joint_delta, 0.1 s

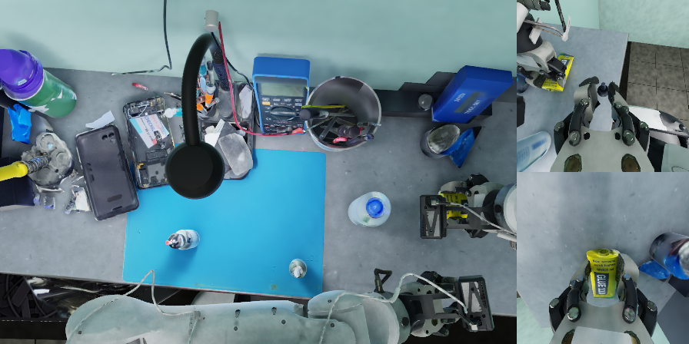R joints 36 -49 -85 -106 -36 -14 0, 328 -293 16, 7 29 -95, 100 1 8, 45. L joints 56 -88 -5 -95 65 6 -34, 180 -278 92, 14 -85 -50, -99 -17 1, 15. Camera 290 1 890, 11 6 -99, 1 -100 -6

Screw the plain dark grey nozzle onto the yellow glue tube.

R529520486490495485477455 L489511493481486479488485
